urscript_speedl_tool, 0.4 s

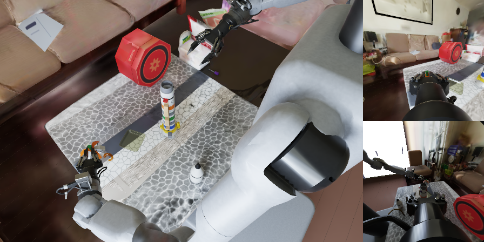R 52 588 707, -70 52 -49, -57 1 82, 76. L -373 849 470, -29 25 92, 95 1 30, 15. Camera 992, 0 82 58, 100 0 0

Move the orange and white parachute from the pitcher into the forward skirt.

speedl(in_tool([0.000, 0.000, 0.000, 0.00, 0.00, 0.00]), a=5) # right
rq_move(34) # right
speedl(in_tool([0.002, 0.002, 0.002, 0.01, -0.01, 0.01]), a=5) # left
rq_move(255) # left
